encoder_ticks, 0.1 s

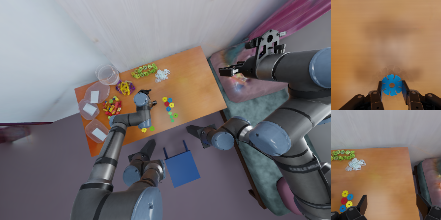R joints -73 -54 -111 -76 81 17, 378 -368 432, 50 0 -87, -3 -100 -1, 88. L joints -103 -100 -127 -43 90 -13, 402 74 37, 0 0 -100, 0 -100 0, 38. Camera 249 -14 890, 9 -3 -100, -35 -94 -1
1221,1439,781,1178,2974,2239,88,877,909,607,1556,3071,1896,38

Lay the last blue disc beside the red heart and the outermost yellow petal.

1221,1439,781,1178,2974,2239,88,744,819,700,1552,3071,1763,25
